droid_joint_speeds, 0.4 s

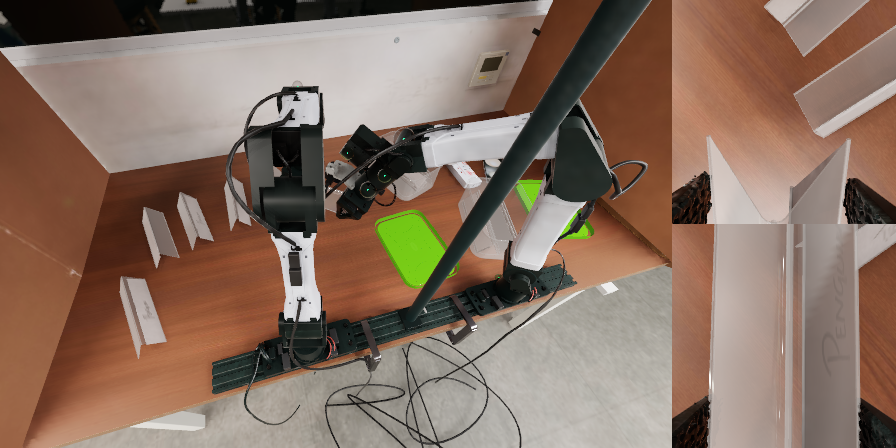R joints 50 100 76 -36 1 1, 279 84 138, 32 38 -87, 76 -65 -1, 61. L joints -15 108 94 -73 -10 -65, 362 182 152, 10 14 -98, 77 -64 -2, 61. Camera -168 234 667, 59 -16 -79, -26 -96 0

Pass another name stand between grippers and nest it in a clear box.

[0.00, 0.00, 0.00, 0.00, 0.00, 0.00, 0.37, 0.00, 0.00, 0.00, 0.00, 0.02, 0.00, 0.15]
